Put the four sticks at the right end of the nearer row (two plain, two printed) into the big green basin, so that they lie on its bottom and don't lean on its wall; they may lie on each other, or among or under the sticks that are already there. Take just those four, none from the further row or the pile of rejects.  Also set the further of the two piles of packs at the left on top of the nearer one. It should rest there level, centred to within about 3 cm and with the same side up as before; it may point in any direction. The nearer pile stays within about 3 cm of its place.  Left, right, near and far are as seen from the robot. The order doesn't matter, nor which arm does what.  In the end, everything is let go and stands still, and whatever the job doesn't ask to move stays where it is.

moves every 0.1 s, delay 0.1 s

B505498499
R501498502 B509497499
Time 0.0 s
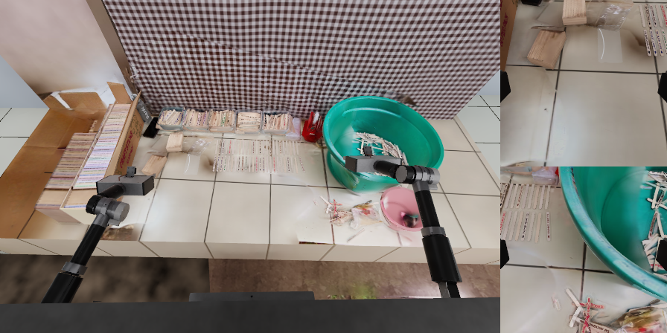C556 R603692391499571571600500501082e611649249 L394697375498567574600504499082e390651230 E500556

R501498502 B514495499
B517494499
B518493499
B518493499
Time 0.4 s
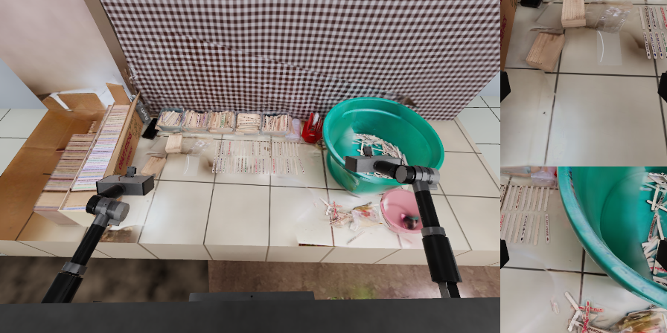C556 R603693391499571571600500501082e610649249 L394697375498567574600504499082e390651230 E500556

B518493499
B518493499
B518493499
B518493499
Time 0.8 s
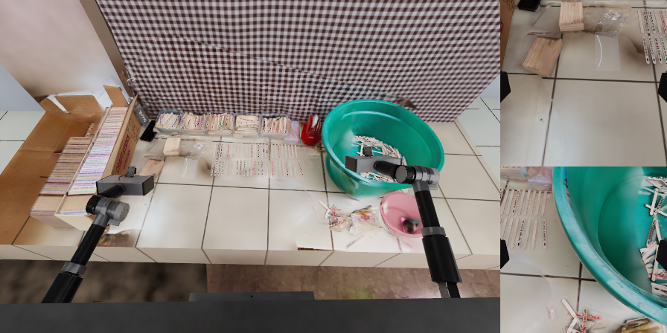C556 R603693391499571571600500501082e610649249 L394697375498567574600504499082e390651230 E500556

B518493499
B518493499
B518494499
B518494499
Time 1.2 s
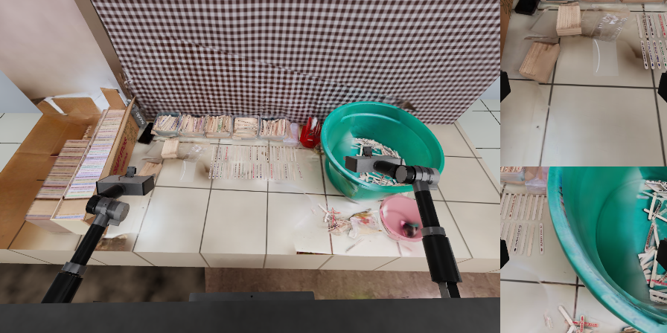C556 R603693391499571571600500501082e610649249 L394697375498567574600504499082e390651230 E500556

B518494499
B518493499
B518493499
B518493499
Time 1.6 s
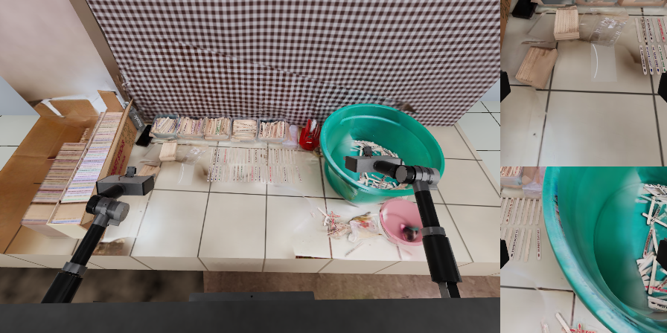C556 R603693391499571571600500501082e610649249 L394697375498567574600504499082e390651230 E500556

B518493499
B518493499
B518493500
B518493500
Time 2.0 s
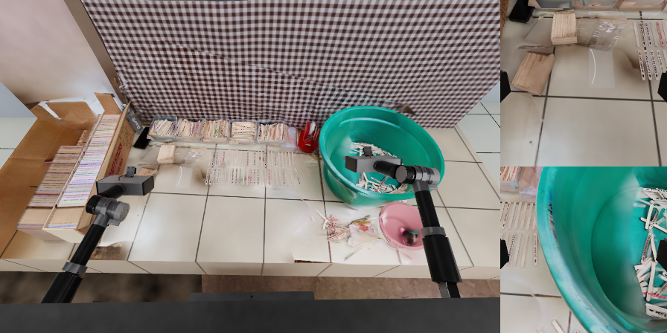C556 R603693391499571571600500501082e610649249 L394697375498567574600504499082e390651230 E500556

B518493499
B518494499
B518494499
B518494499
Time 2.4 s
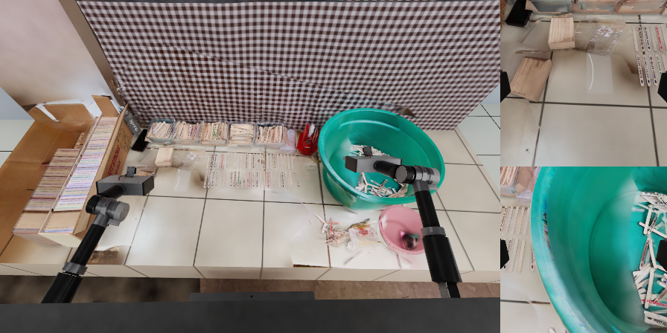C556 R603693391499571571600500501082e610649249 L394697375498567574600504499082e390651230 E500556

B518493499
B518493499
B518493499
B519493499
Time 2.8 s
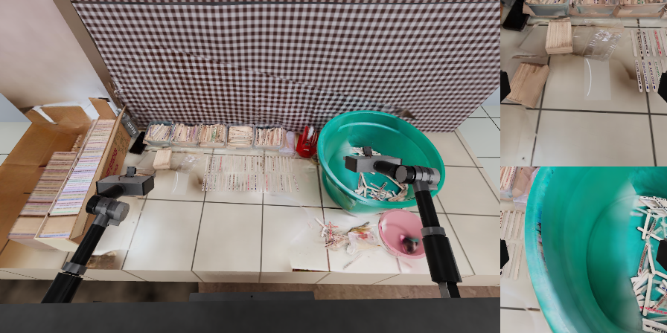C556 R603693391499571571600500501082e610649249 L394697375498567574600504499082e390651230 E500556

B519493499
B519493499
B518493500
B518493499
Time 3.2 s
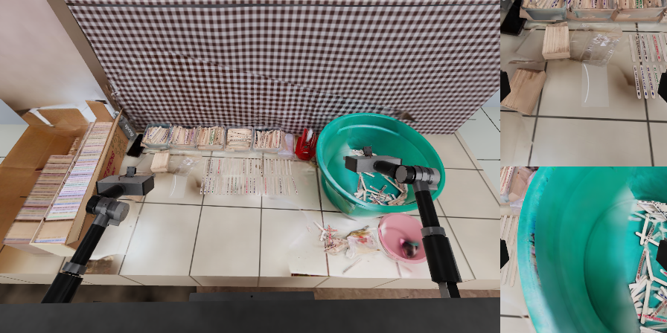C556 R603693391499571571600500501082e610649249 L394697375498567574600504499082e390651230 E500556

B518493499
B518493499
B518494499
B518494499
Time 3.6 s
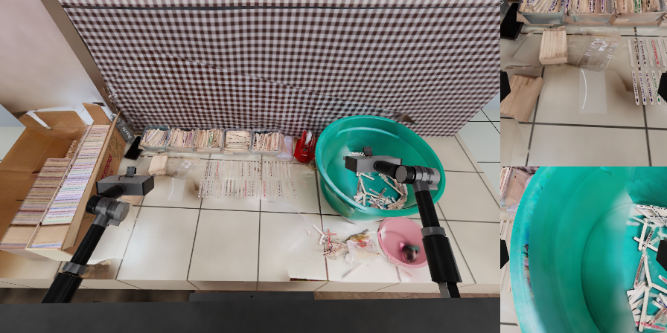C556 R603693391499571571600500501082e610649249 L394697375498567574600504499082e390651230 E500556

B518494499
B518493499
B513495500
B509496500
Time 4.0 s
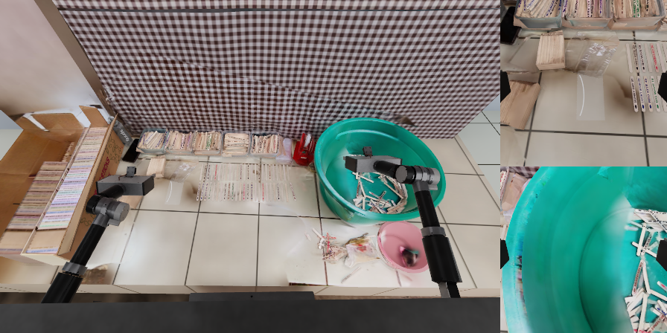C556 R603693391499571571600500501082e610649249 L394697375498567574600504499082e389651229 E500556

B505498500
hold
hold
hold
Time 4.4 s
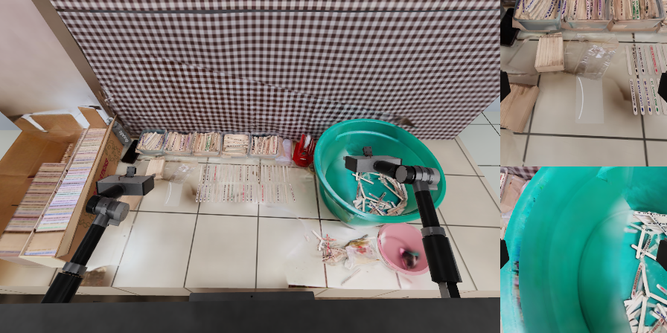C556 R603693391499571571600500501082e610649250 L394697375498567574600504499082e390651230 E500556

hold
R485503503497500500500 L500499500
R470507506494500499500 L500498500
R457508510491500499500 L500495500
R449508512490500500500 L500492500
R445507514490500500500 L500490500
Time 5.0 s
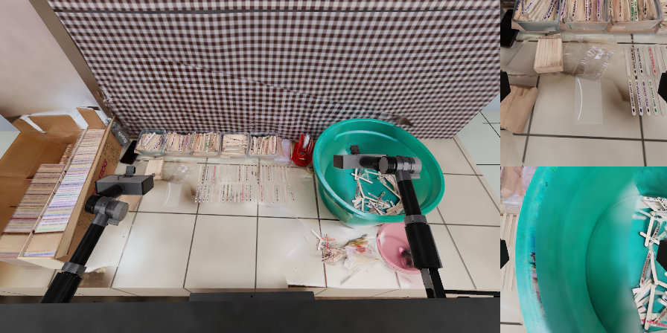C556 R592696393501578562600498501082e601647258 L394695375498567574600504499082e389651230 E500556

R446508513490500500500 L500489500
R446507513490500500500 L500489501
R446508513490500499500 L500489501
R445509512489500499500 L500490500
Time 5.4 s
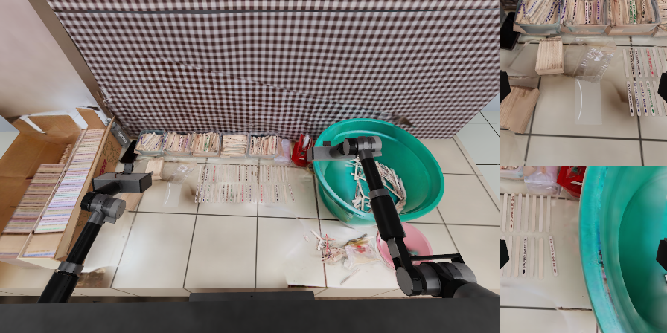C556 R569701397502587548600497500082e587641274 L394691374498567574600504499082e389651230 E500556

R446507513489500499500 L501491500
R455505511492500500500 L501493500
R465503509494500500500 L500496501
R481501505496500500500
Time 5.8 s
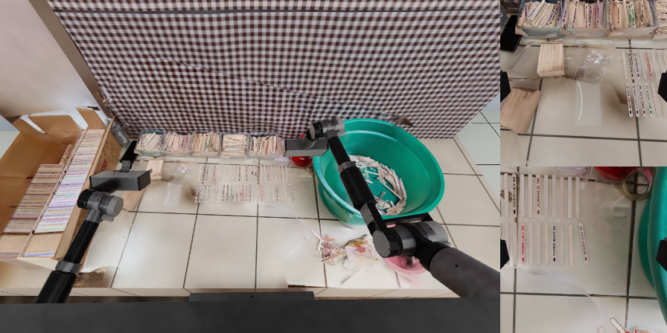C556 R549705401503594535600496500082e575629289 L394688374498567574600504499082e388651230 E500556

R494497503
hold
hold
hold
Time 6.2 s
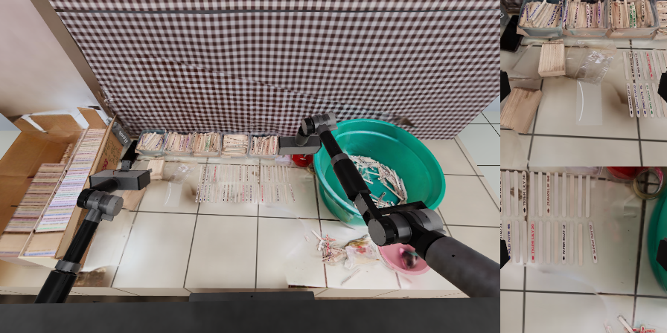C556 R545704403503594534600496501082e572625293 L394688375498567574600504499082e388651231 E500556

hold
R500507500e500508499 L500507500e500507500
R500514500e500515499 L500514500e500514500
R500518500e500518499 L500518500e500518500
R500518500e500518499 L500518500e500518500
R500518500e500518499 L500518500e500518500
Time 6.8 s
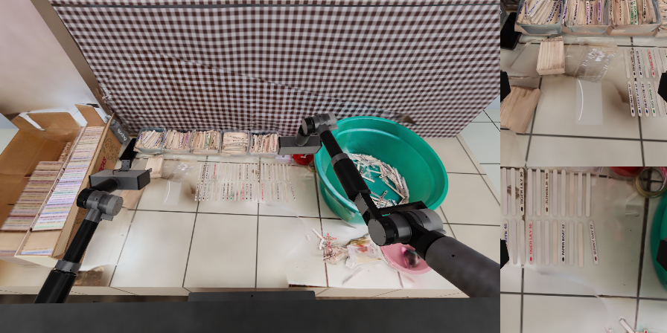C556 R545704403503594534600496501082e572625293 L394687375498567574600504499082e388651231 E500556

R500518500e500518499 L500517500e500517500
R500518500e500518499 L500518500e500517500
R500518500e501518499 L500518500e500518500
R500518500e501518499 L500518499e500518500
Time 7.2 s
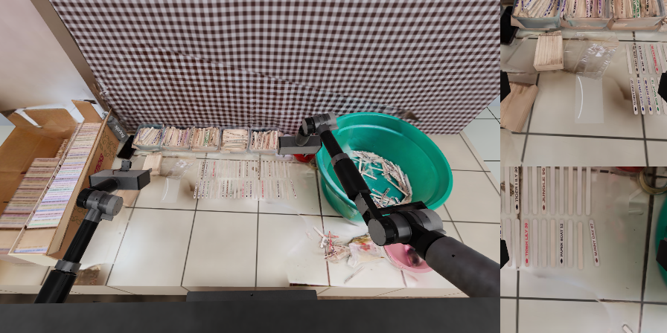C556 R545704403503594533600496501082e572625293 L394687375498567574600504499082e388651231 E500556

R500518500e500518499 L500518500e500517499
R500518500e500518499 L500518500e500517500
R500518500e500518499 L500518500e500518500
R500518500e500519499 L500518500e500518500
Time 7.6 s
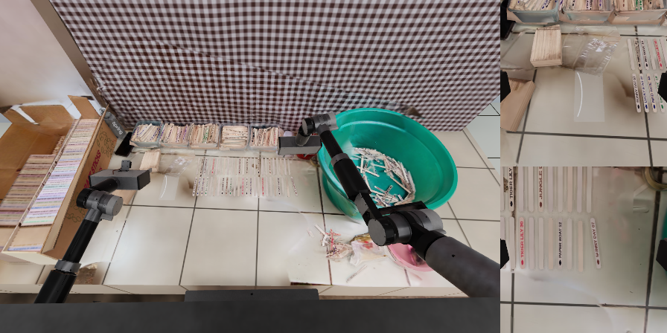C556 R545704403503594533600496501082e572625293 L394687375498567574600504499082e388651231 E500556

R500518500e501518499 L500518500e500518500
R500518500e501518499 L500518500e500517500
R500517500e500518499 L500518500e500517500
R500517500e500518499 L500518500e500518500
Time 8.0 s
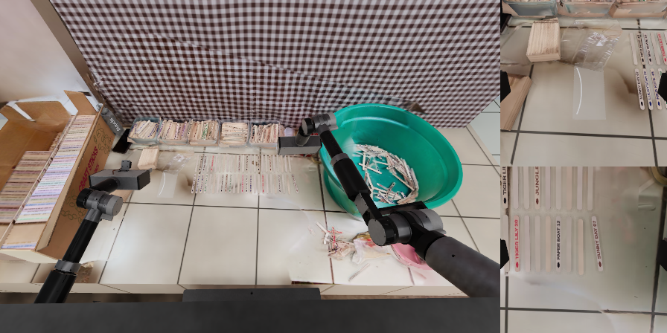C556 R545704403503594533600496501082e572625293 L394687375498567574600504499082e388651231 E500556

R500518500e500518500 L500518500e500518500
R500518500e500518500 L500518500e500518500
R500518500e500518500 L500518500e500518500
R500518500e500518500 L500518500e500517500
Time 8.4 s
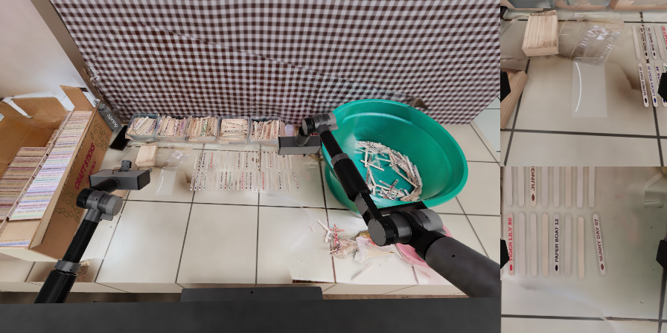C556 R545704403503594534600496501082e572625293 L394687375498567574600504499082e388651231 E500556

R500518500e500518499 L500518500e500517500
R500518500e500518499 L500518500e500518500
R500518500e500518499 L500517500e500518500
R500518500e500518500 L500517500e500518500
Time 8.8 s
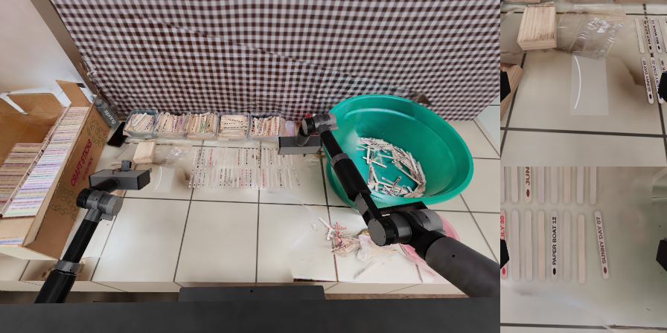C556 R545704403503594533600496501082e572625293 L394687375498567574600504499082e388651231 E500556

R500518500e500518500 L500518500e500517500
R500518500e500518500 L500518500e500517500
R500518500e500518500 L500518500e500518500
R500518500e500518500 L500518500e500518500
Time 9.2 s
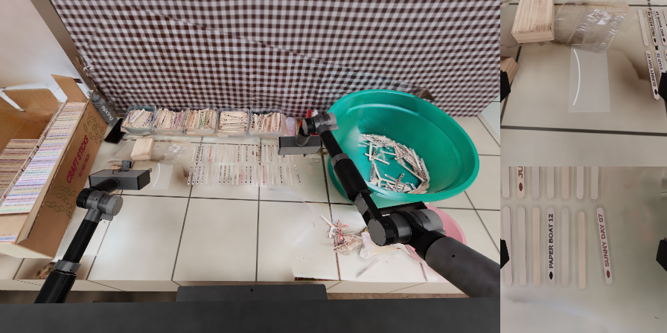C556 R545704403503594533600496500082e572625293 L394687375498567574600504499082e388651231 E500556

R500518500e500518500 L500518500e500518499
R500517500e500518500 L500518500e500518500
R500517500e500518499 L500518500e500518500
R500518500e500518500 L500518500e500517500
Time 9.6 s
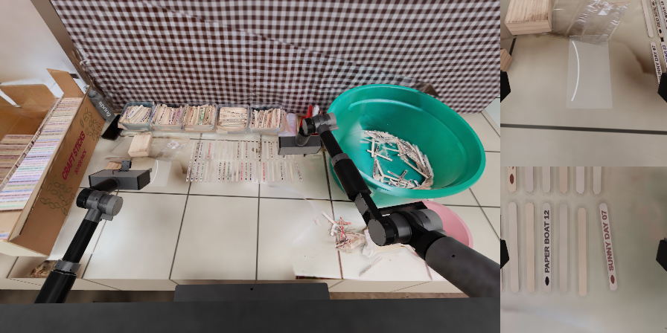C556 R545704403503594533600496500082e572625293 L394687375498567574600504499082e388651231 E500556

R499518500e500518500 L500518500e500517500
R500518500e500518499 L500518500e500518500
R500518500e500518499 L500518500e500518500
R500518500e501518499 L500518500e500517499
